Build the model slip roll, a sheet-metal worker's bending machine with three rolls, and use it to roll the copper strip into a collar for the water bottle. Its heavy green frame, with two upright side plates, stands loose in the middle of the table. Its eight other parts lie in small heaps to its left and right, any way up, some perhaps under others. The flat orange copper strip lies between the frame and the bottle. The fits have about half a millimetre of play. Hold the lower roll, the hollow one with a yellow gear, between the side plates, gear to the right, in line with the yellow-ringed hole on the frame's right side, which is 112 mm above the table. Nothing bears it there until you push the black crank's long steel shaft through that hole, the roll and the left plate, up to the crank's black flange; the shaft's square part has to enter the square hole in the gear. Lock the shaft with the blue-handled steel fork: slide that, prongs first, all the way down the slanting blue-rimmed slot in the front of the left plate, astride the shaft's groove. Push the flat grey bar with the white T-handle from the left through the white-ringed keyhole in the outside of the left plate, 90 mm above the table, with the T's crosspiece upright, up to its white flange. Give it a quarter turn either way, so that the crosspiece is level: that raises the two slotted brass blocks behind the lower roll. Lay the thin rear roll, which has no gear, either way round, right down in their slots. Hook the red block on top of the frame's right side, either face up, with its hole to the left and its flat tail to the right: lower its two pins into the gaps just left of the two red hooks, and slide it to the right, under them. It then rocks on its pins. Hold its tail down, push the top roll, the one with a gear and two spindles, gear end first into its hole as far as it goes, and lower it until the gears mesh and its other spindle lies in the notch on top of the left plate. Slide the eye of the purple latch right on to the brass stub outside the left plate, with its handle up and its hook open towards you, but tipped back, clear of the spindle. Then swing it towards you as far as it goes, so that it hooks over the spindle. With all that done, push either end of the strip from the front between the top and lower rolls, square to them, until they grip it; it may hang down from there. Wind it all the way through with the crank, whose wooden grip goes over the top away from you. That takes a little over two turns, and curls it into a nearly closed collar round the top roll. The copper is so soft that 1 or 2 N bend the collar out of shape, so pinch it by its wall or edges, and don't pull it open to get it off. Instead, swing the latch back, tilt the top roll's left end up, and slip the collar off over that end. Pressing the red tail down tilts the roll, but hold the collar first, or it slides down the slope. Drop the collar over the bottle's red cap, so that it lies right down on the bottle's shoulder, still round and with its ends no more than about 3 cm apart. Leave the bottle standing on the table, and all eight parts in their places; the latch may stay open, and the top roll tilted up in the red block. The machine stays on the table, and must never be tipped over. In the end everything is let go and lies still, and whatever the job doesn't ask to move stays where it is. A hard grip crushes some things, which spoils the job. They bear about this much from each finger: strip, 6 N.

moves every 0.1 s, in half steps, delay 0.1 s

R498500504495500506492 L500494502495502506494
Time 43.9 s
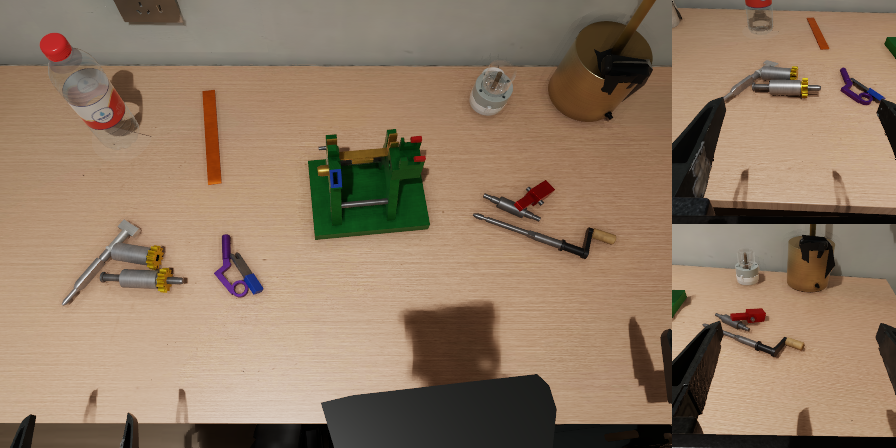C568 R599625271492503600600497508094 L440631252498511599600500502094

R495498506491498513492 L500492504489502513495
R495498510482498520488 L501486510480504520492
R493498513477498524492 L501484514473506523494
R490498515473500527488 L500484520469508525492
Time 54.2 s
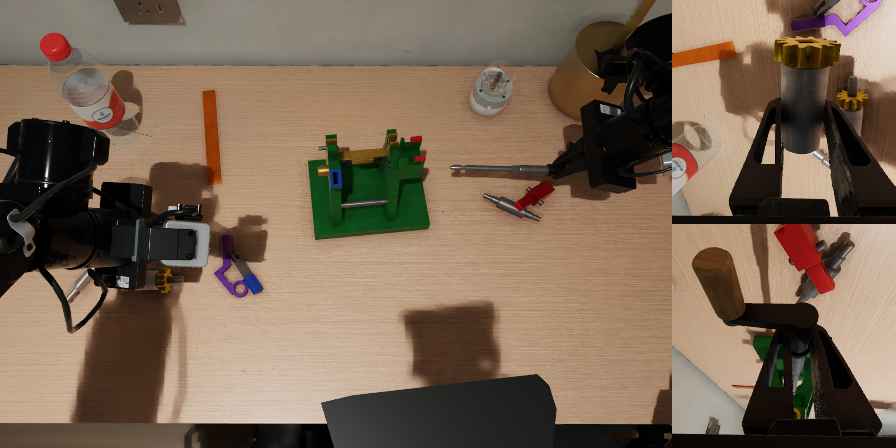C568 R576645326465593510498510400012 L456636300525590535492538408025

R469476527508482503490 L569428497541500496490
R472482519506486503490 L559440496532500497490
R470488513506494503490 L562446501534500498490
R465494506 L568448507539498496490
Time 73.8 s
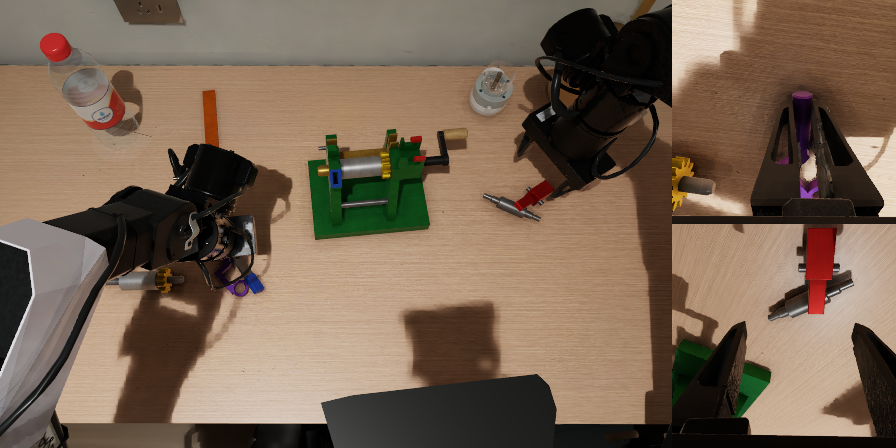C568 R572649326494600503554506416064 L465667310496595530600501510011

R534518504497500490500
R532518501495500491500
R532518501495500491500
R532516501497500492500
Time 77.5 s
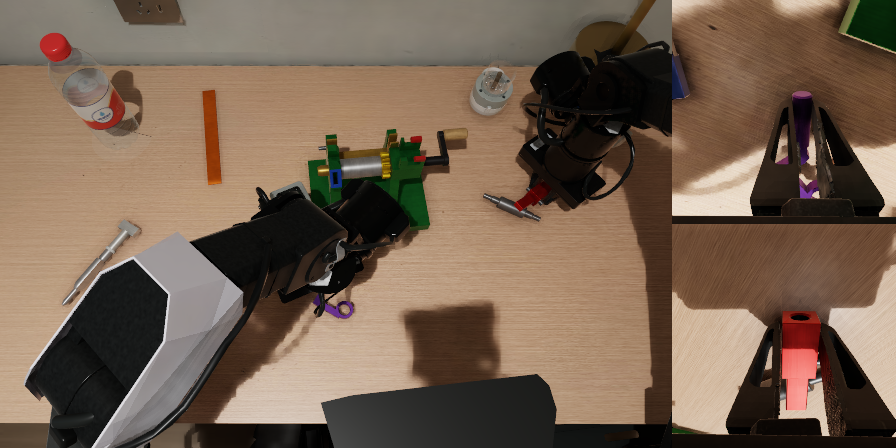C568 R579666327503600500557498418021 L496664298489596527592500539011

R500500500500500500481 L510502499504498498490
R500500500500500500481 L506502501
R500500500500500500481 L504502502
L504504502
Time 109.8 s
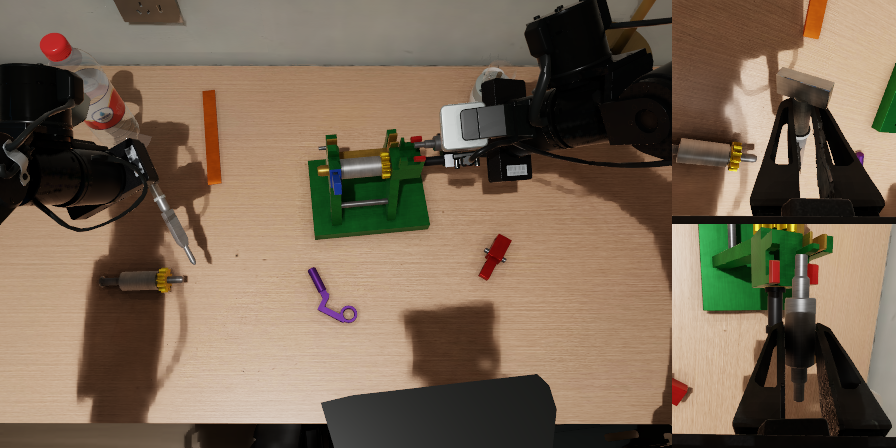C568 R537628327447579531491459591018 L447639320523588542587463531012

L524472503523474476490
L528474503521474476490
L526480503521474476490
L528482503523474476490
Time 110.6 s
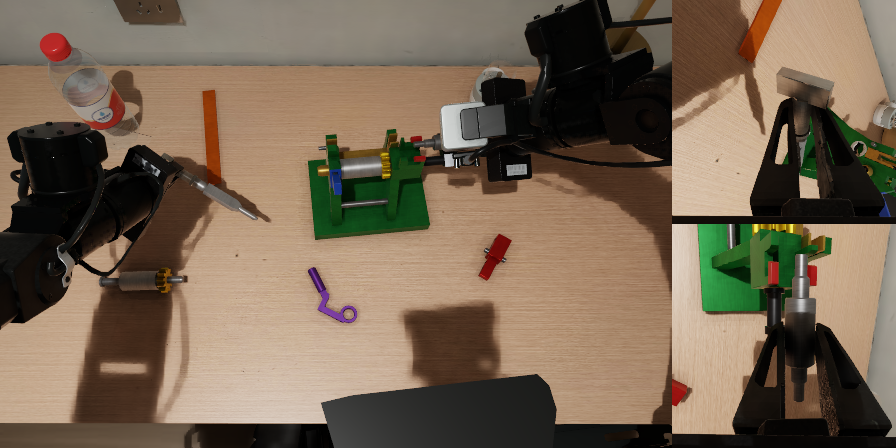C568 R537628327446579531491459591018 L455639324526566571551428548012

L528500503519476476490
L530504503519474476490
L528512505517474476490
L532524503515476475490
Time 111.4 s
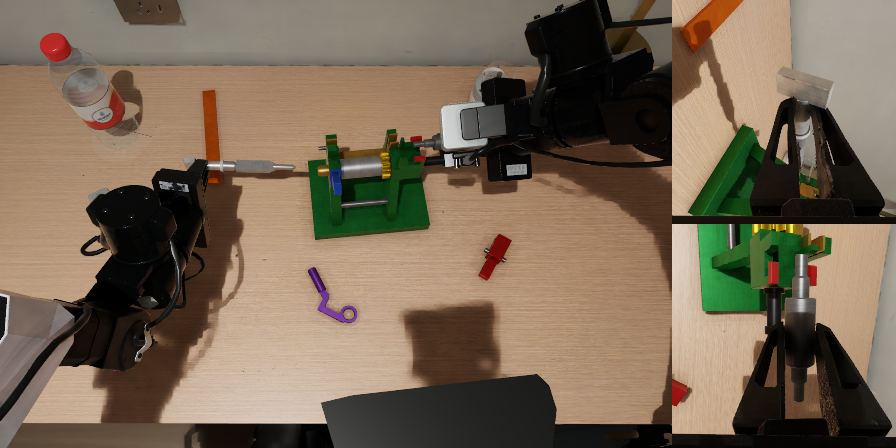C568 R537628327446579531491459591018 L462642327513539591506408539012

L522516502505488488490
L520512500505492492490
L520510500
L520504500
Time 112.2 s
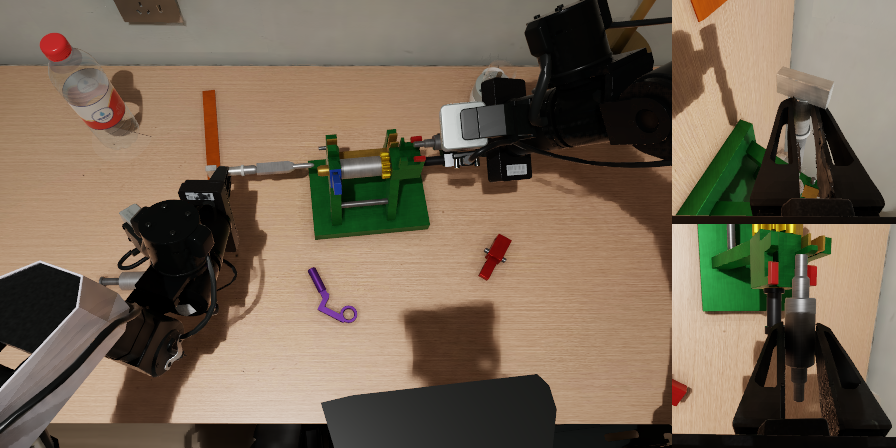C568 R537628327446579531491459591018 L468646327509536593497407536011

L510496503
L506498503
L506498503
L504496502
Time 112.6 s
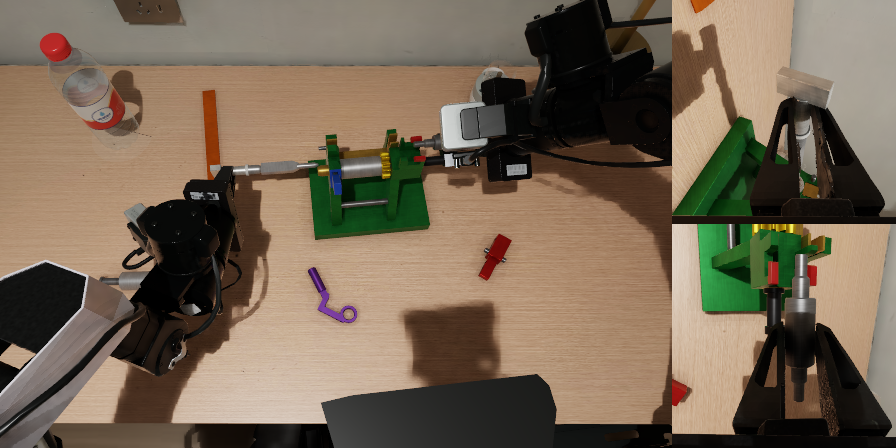C568 R537628327446579531491459591018 L469646327509536593497407536011

L504496502
L504496500
hold
hold
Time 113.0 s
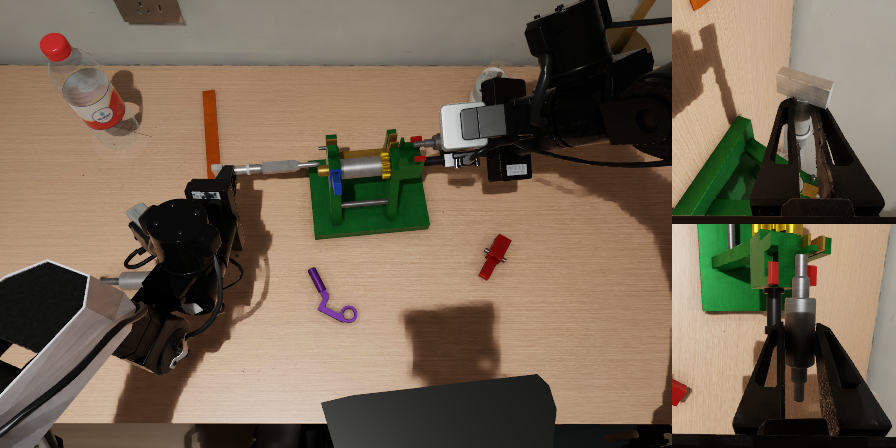C568 R537628327446579531491459591018 L470646327509536593497407536011

hold
hold
L506498501498498500490
L512498499494498499490
L516496500494500499490
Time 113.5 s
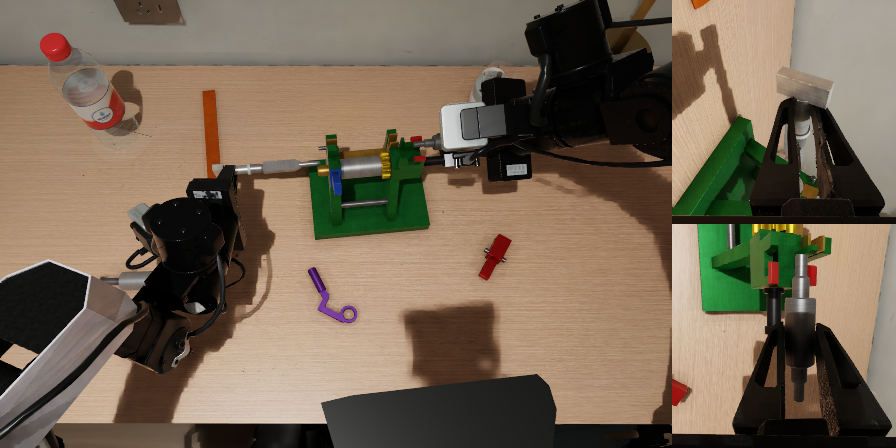C568 R537628327446579531491459591018 L471647327508538592497408539011

L516492500496500500490
L514486501
L512484501
L516484502
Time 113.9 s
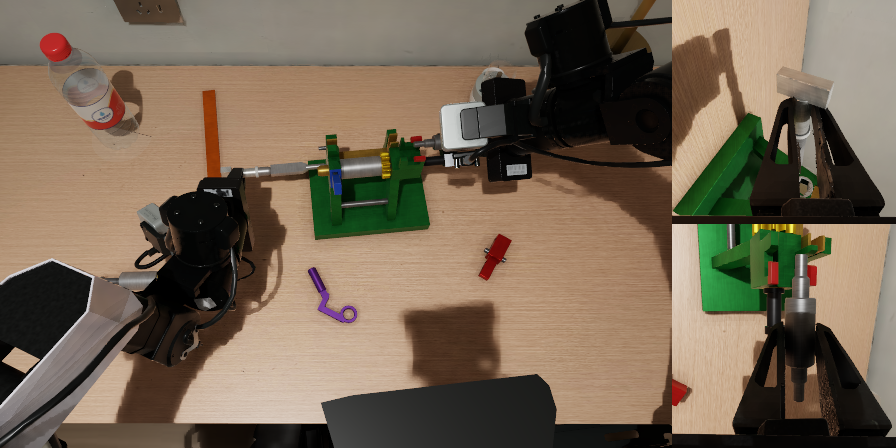C568 R537628327446579531491459591018 L472648327506542591497409542011

L520484500
L526486501502504496490
L530486501503506494490
L532486501505508494490
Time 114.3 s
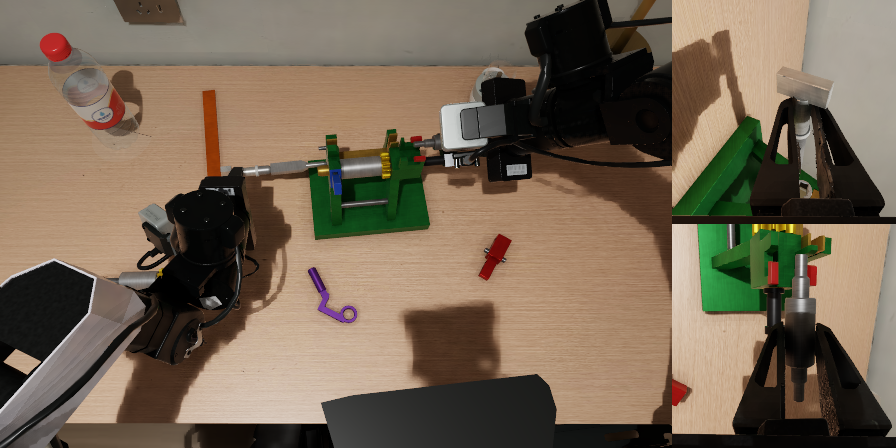C568 R537628327446579531491459591018 L472648328503542591497410542011

L536486500505508494490
L500500500500500500490
L500500500500500500490
hold
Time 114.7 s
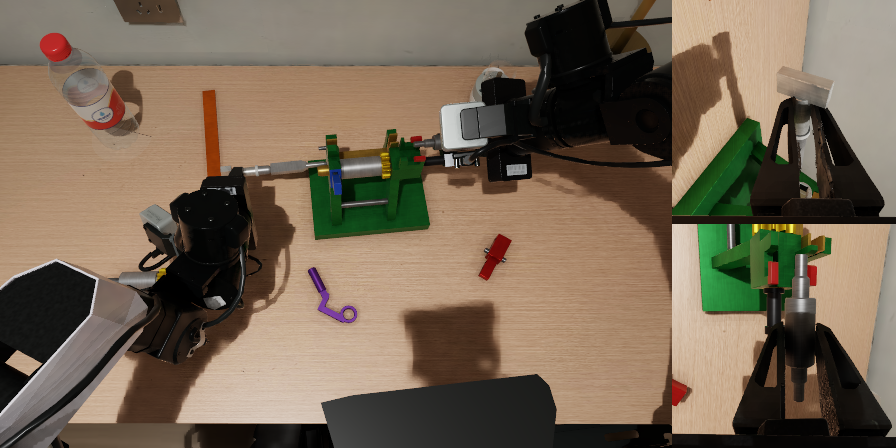C568 R537628327446579531491459591018 L472648328502542591497410543011

L504498500
L504498500
L496494498
L488492497502504498490
L482490496502506496490
L478488498
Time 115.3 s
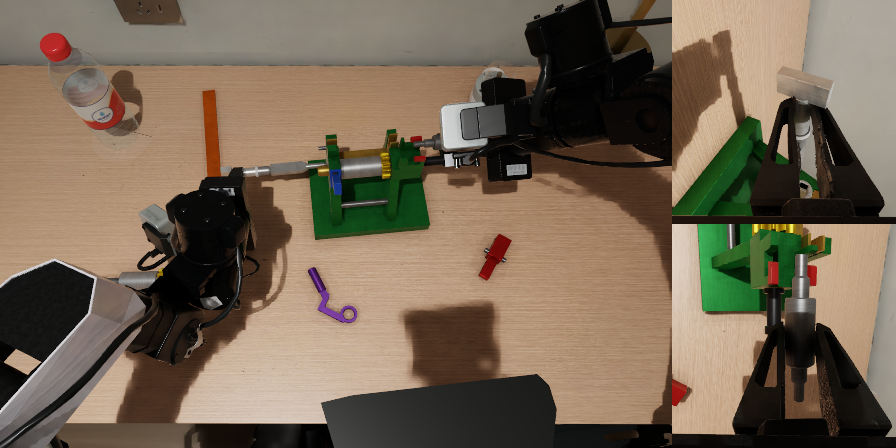C568 R537628327446579531491459591018 L472648327504543590497410543011

L478482500502500498490
L484480498
L486482497502502498490
L496486498
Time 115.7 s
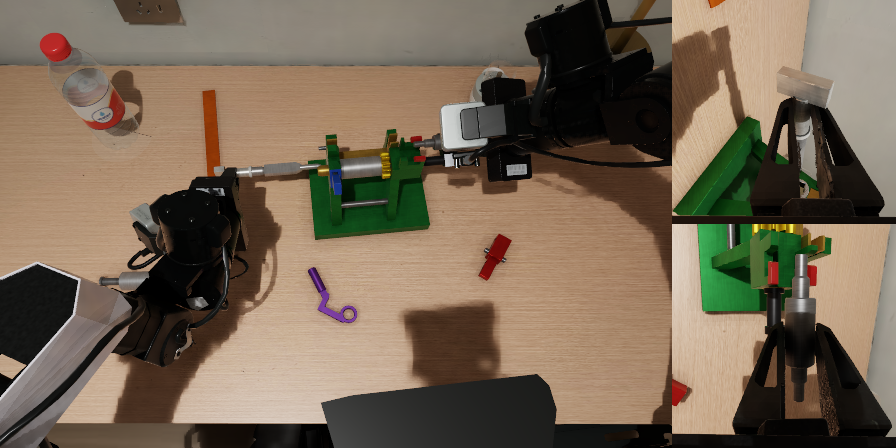C568 R537628327446579531491459591018 L470647327507543590496410543011

L502488500
L506490501
L506490501
L500492500
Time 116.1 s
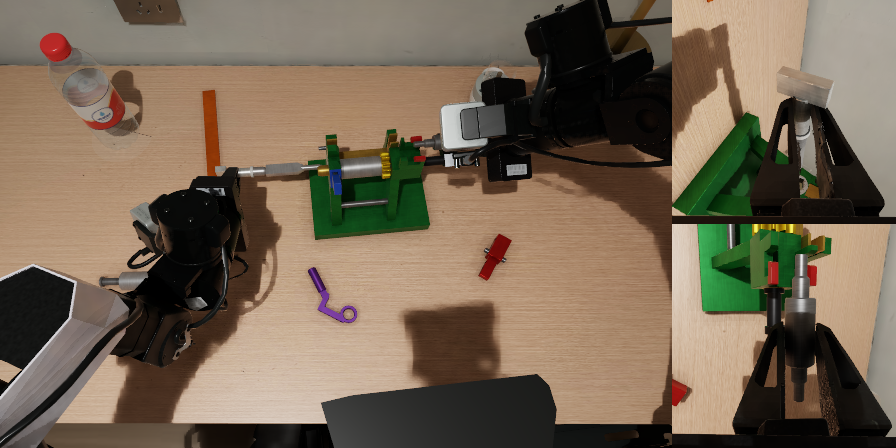C568 R537628327446579531491459591018 L471647327508543590496410543011

L498494500
L496494500
L496494500
L496494500
L496494500
L498494500
L498494500
L498496500
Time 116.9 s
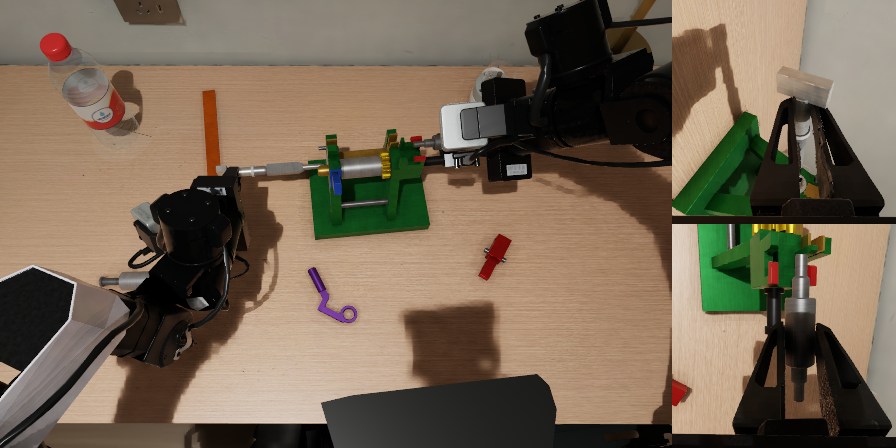C568 R537628327446579531491459591018 L471646327507542590496410543011

hold
hold
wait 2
L502500500500498502490
L502500502500496502490
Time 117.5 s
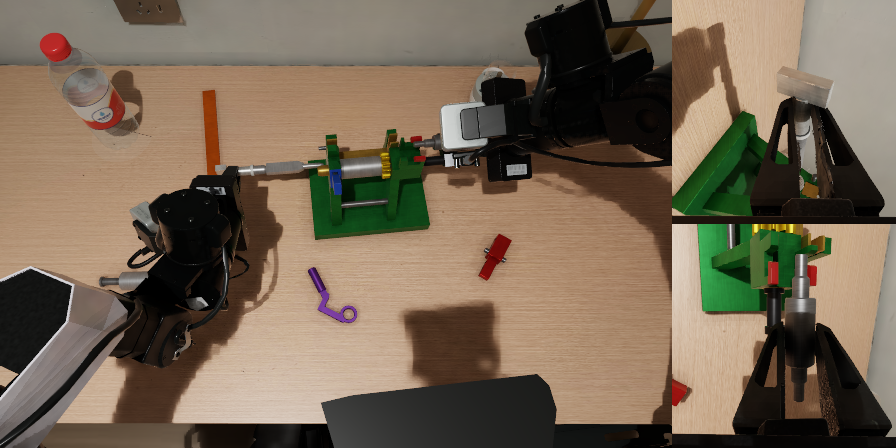C568 R537628327446579531491459591018 L471646327507542590496409542011

L504498502
hold
hold
hold
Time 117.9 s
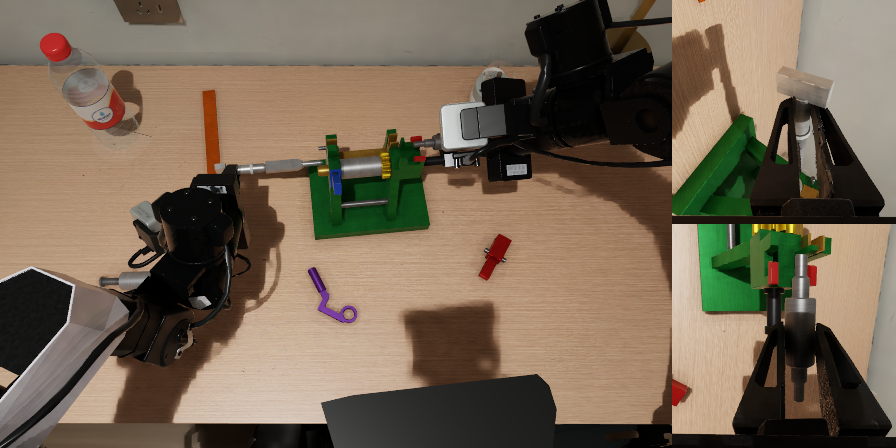C568 R537628327446579531491459591018 L471645327506542591496409542011

hold
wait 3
L506504499
L512504499
L512504501
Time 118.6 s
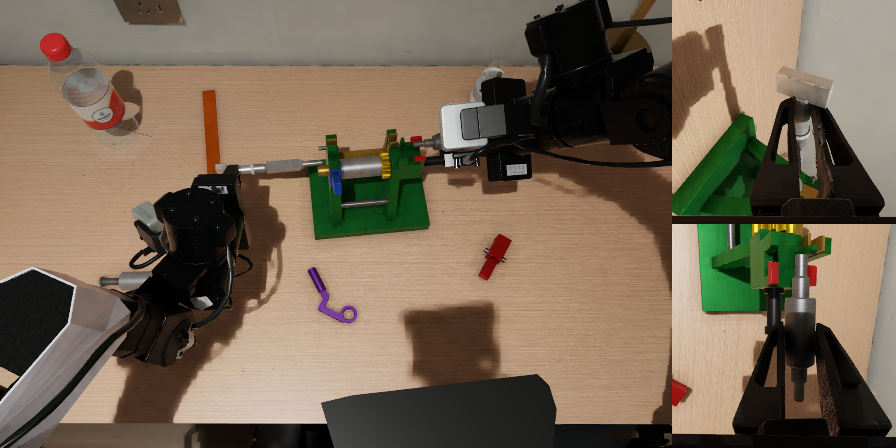C568 R537628327446579531491459591018 L471645327505542591496409542011

L510504501
L510506501
L512506501
L516506502
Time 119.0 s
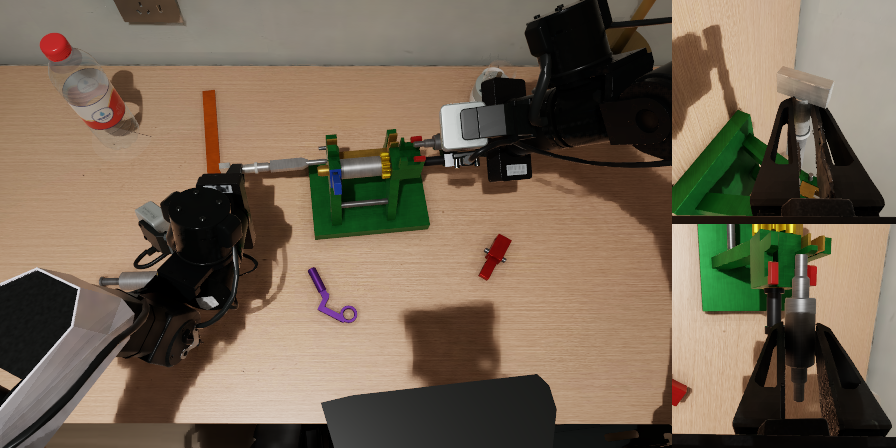C568 R537628327446579531491459591018 L472645327504541591496409542011

L520506502
L522504502
L518504504
L516506504
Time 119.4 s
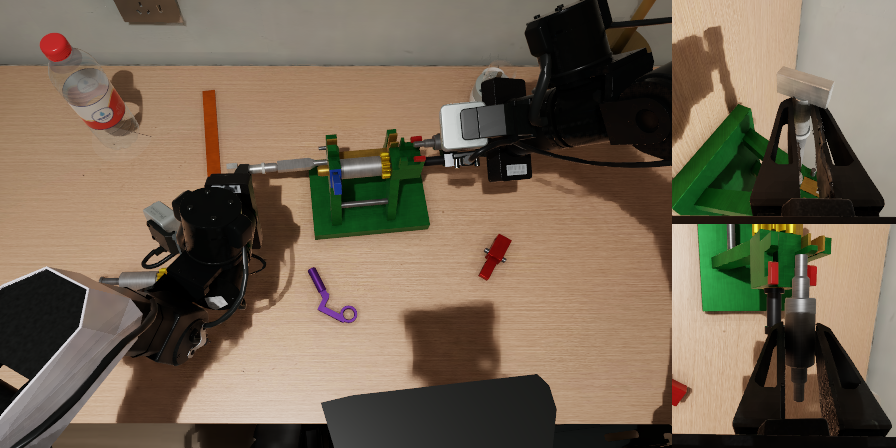C568 R537628327446579531491459591018 L475645327505542591497409542011

L518504504
L518504504
L520504504
L520504504500502498490
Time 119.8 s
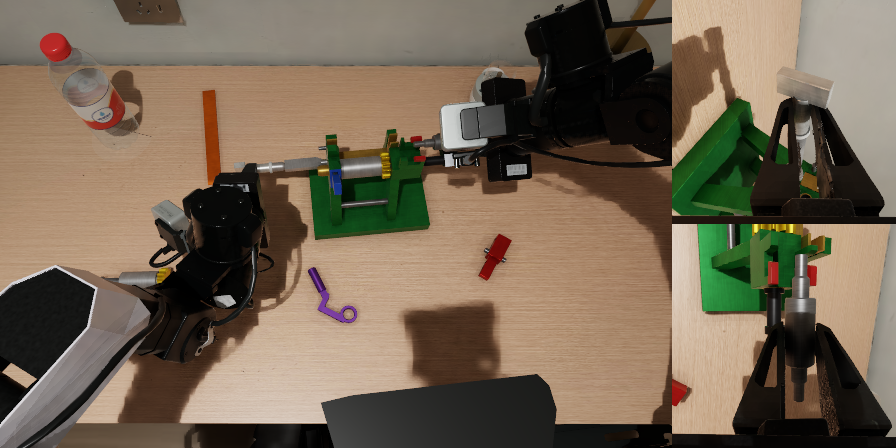C568 R537628327446579531491459591018 L477645327505542591497409542011

L518504504
L518504504
L520504502
L522504502
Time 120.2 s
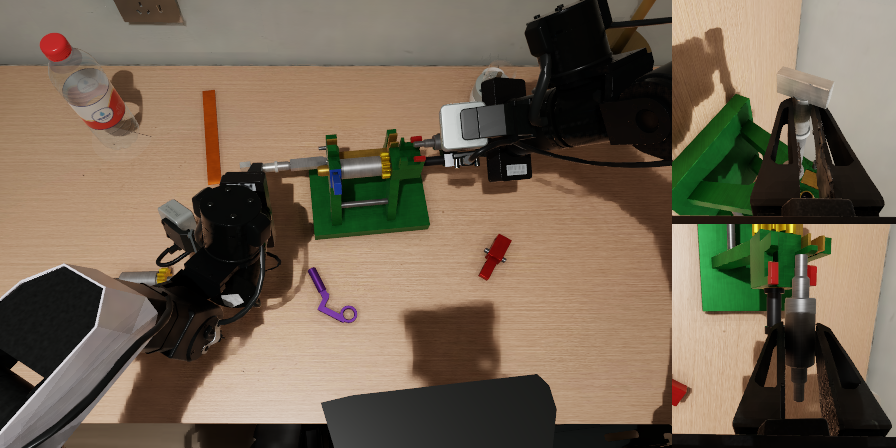C568 R537628327446579531491459591018 L479645327504542591497409542011

L524502505
L524500505
L522500504
L522502504
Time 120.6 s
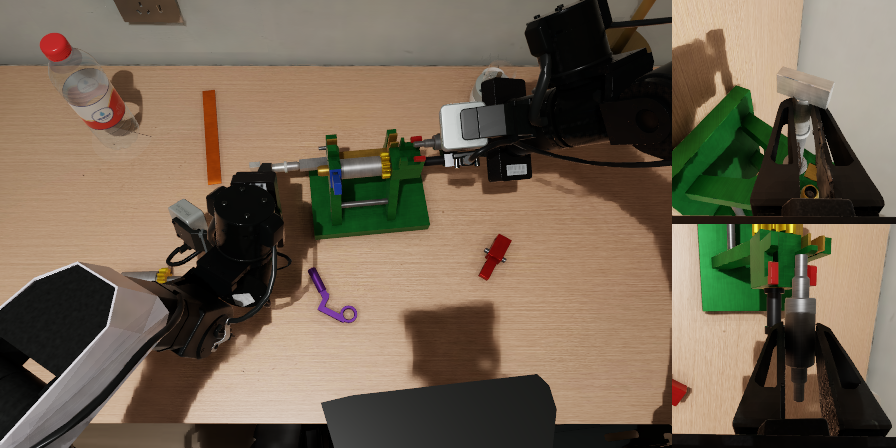C568 R537628327446579531491459591018 L482645328505542590497410543011

L522500504502502496490
L520502504
L520500504
L522500504
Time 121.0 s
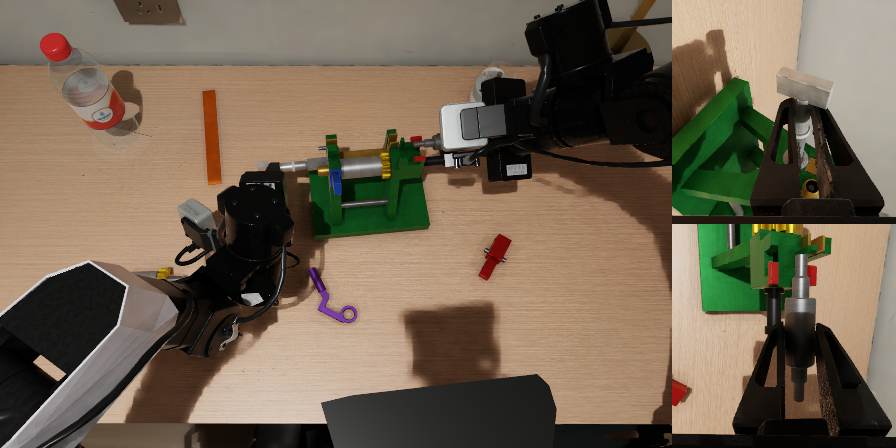C568 R537628327446579531491459591018 L485645328505542591496409542011

L522500504
L522500504
L522500504
L520500504
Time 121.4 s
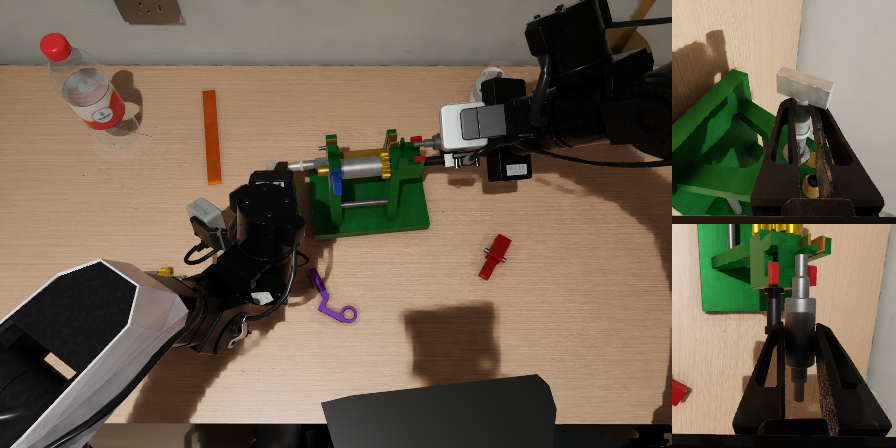C568 R537628327446579531491459591018 L487645328505542591496409542011

L522500502500504498490
L522500502
L522500502
L524500503
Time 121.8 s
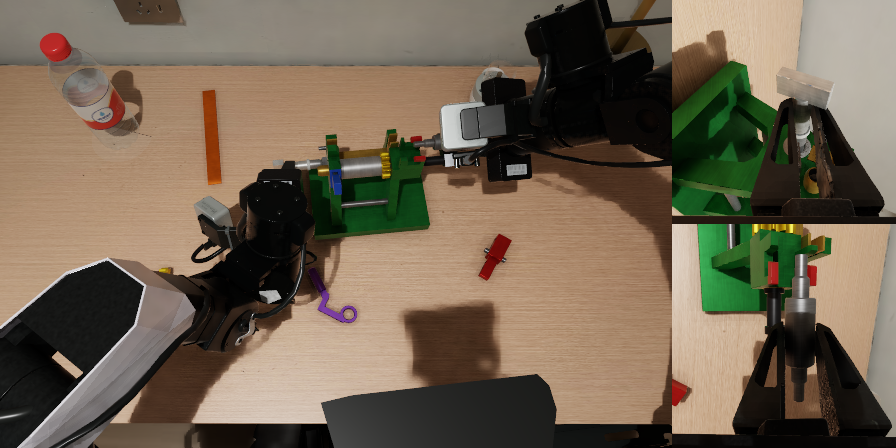C568 R537628327446579531491459591018 L490645328506542590497410543011

L524500503
L524500503
L524500503
L524500503
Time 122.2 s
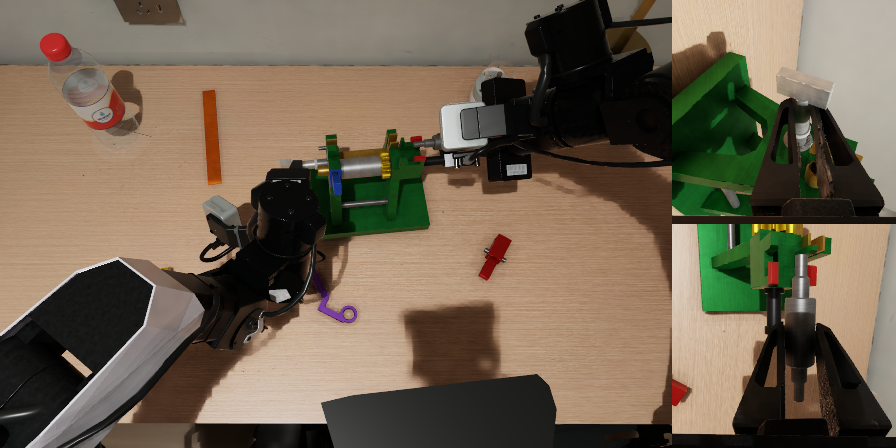C568 R537628327446579531491459591018 L492645329505543590497410543011

L528500503502504496490
L532498503502506496490
L534498502502506496490
L532498501502506496490
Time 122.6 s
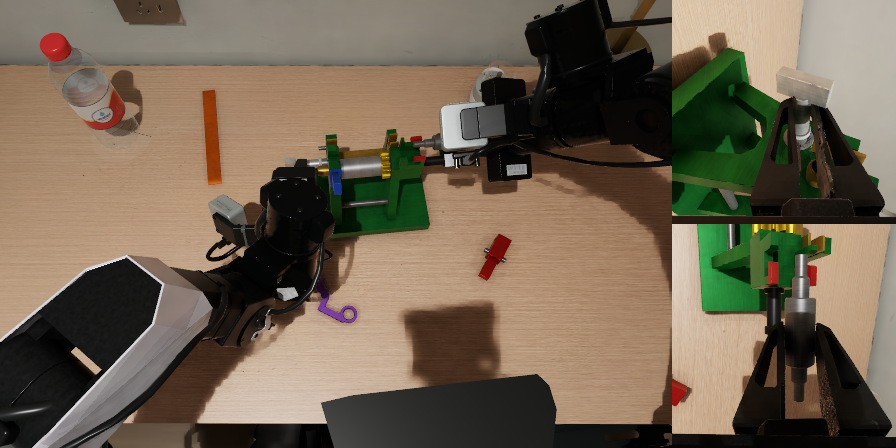C568 R537628327446579531491459591018 L494646329505542590497410543011

L524498501
L518500500
L516498500
L516496500502504496490
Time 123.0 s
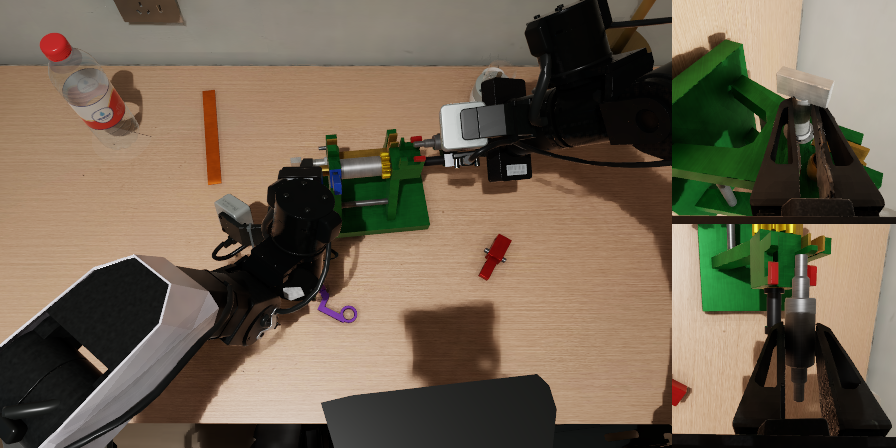C568 R537628327446579531491459591018 L495646329505542591497409542011

L516498500502504496490
L518498500502504496490
L516498500500504496490
L516498500500506496490
L512500499494504497490
L506502499488502499490
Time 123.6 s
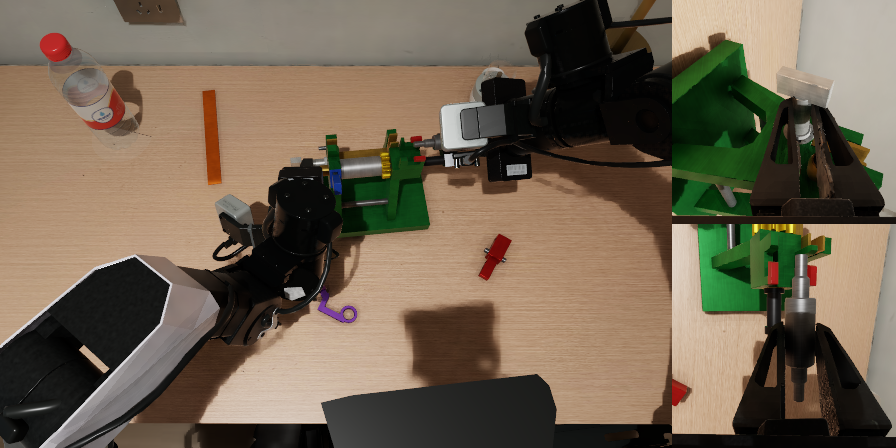C568 R537628327446579531491459591018 L495646329505543590496410543011

L506502499476504497490
L506500499468504495490
L506500499464504494490
L506502499462504496490
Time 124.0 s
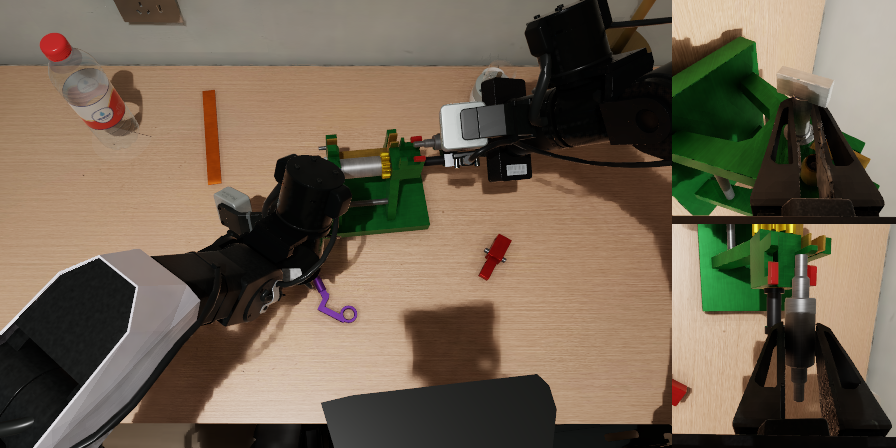C568 R537628327446579531491459591018 L495646329505556582495418557011

L506502501460504496490
L506502501460502496490
L506504503462502496490
L506504503462502496490
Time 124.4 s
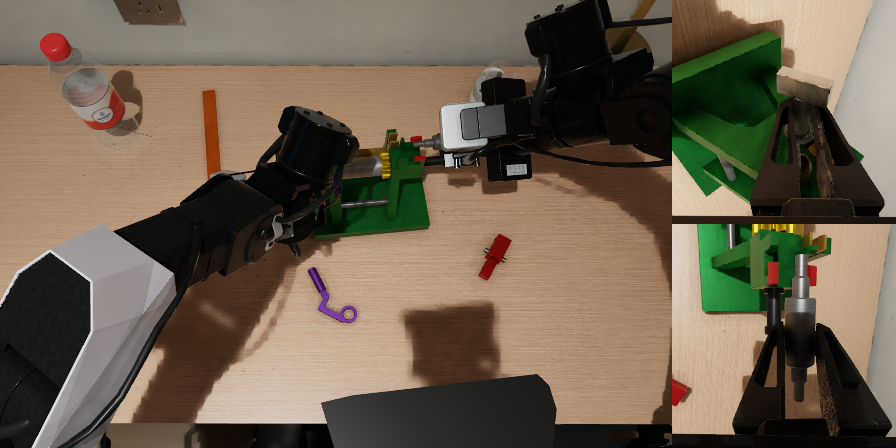C568 R537628327446579531491459591018 L495646329507576565493436576011

L506506503462502496490
L506508503464502496490
L506508503470502497490
L506508503476502497490
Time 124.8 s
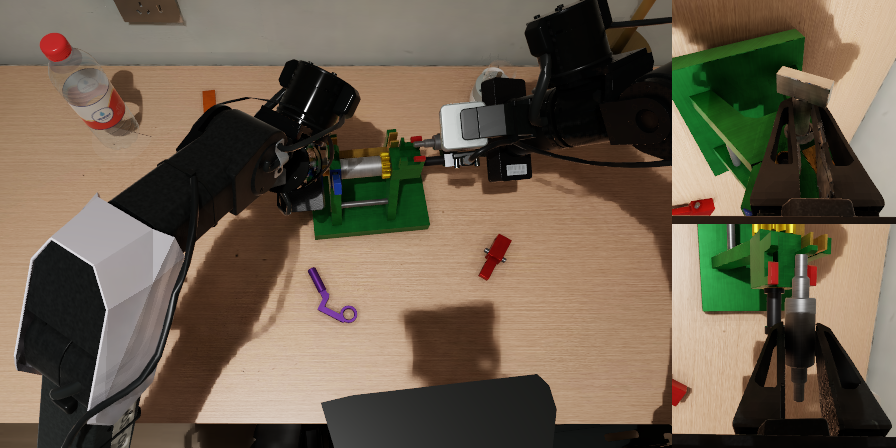C568 R537628327446579531491459591018 L495646329509589544492456590011

L506508503488502499514
L506508503496502500512
L504506500498500500509
L496510498
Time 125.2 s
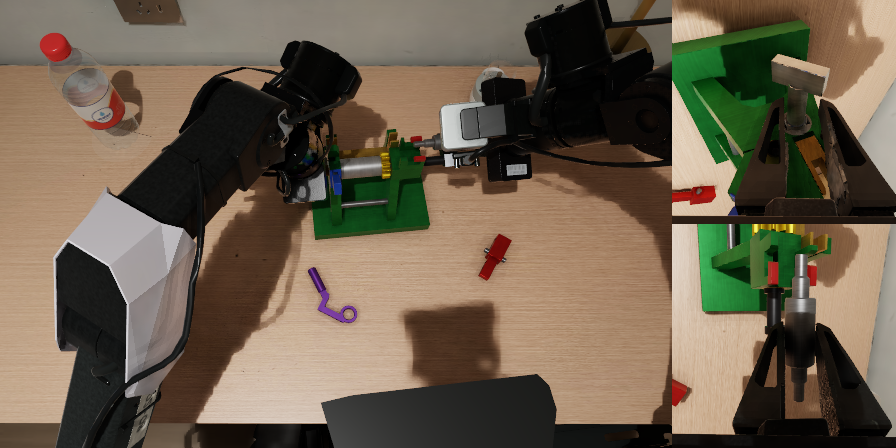C568 R537628327446579531491459591018 L496645329511591539492462592021

L496512498
L496516498
L494512499504502500500
L490504501512504499500
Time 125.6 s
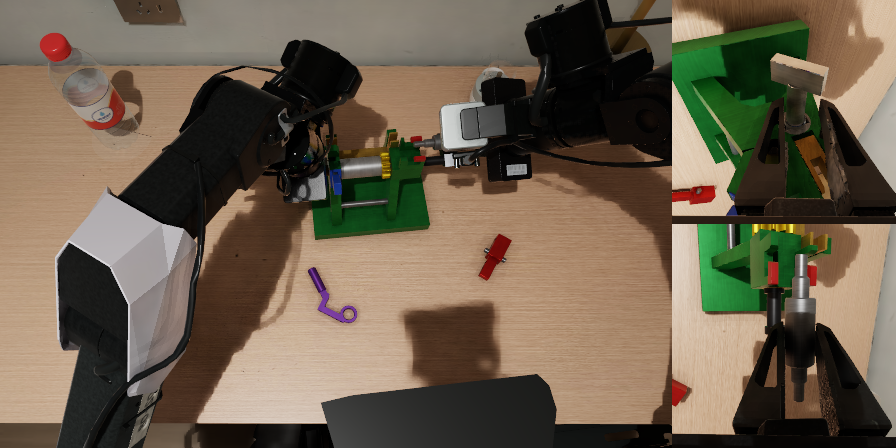C568 R537628327446579531491459591018 L496646330510591539492462592022

L492494499523506496500
L494472499533508489500
L494470497537510488500
L492470497537510488500
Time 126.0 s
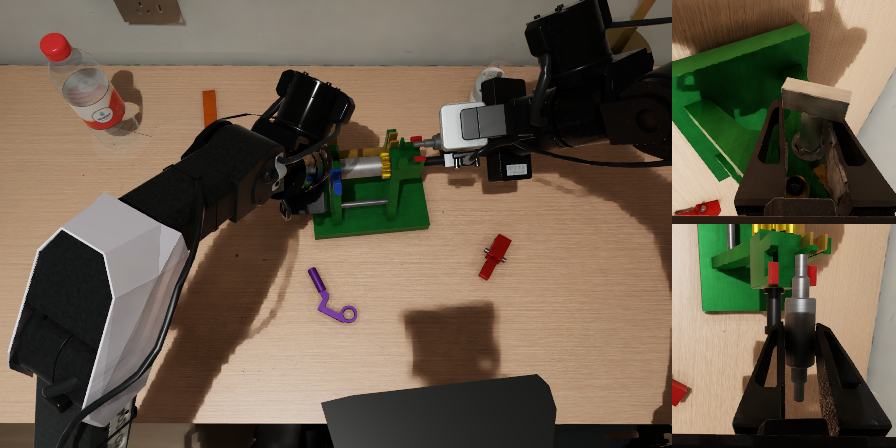C568 R537628327446579531491459591018 L497650330516585550496450586022

L492474497537508488500
L492478497537508488500
L492480497537508490500
L492482497537508490500
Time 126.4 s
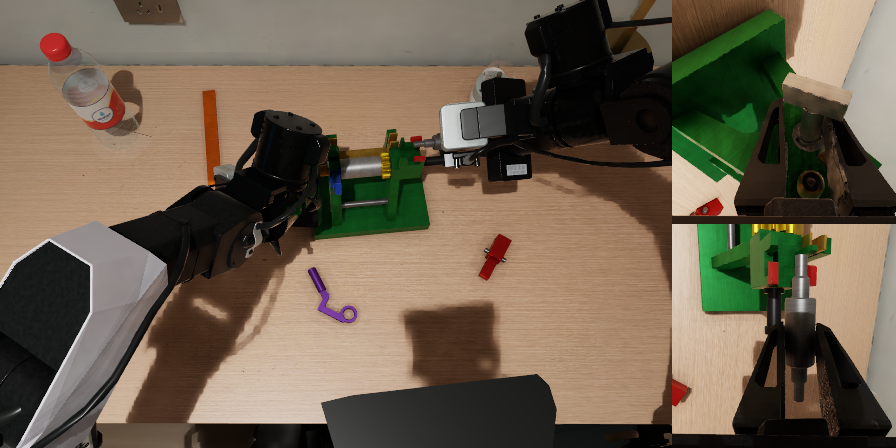C568 R537628327446579531491459591018 L498649331526569568498430572022

L492486497535508490500
L492488497531508489500
L492490499525506493500
L492494501521504494500
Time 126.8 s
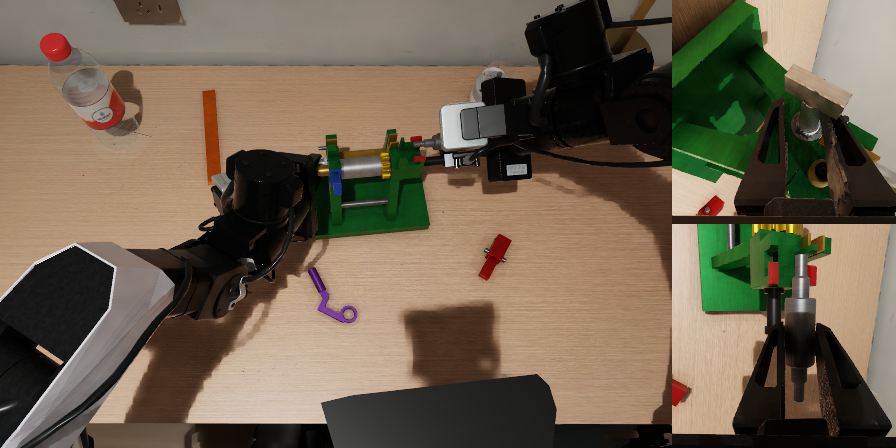C568 R537628327446579531491459591018 L498647330535550579497416554022

L494498501510502497500
L494506501
L494504501
L496502504
